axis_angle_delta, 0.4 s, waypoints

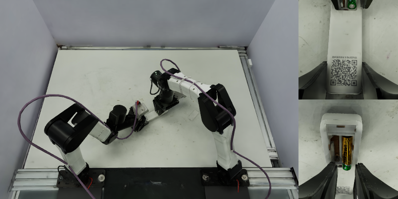R 311 -35 36, -1 0 -100, -85 -53 1, 18. L 274 37 19, 48 -78 -41, -85 -53 1, 37. Camera -159 13 945, 51 0 -86, -1 -100 -1

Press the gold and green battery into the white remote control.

right position: -0.7 1.6 1.0; rotation: 0.16 -0.04 -0.99 1.7; gripper: 1.8
left position: 0.0 0.0 0.0; gripper: 0.0
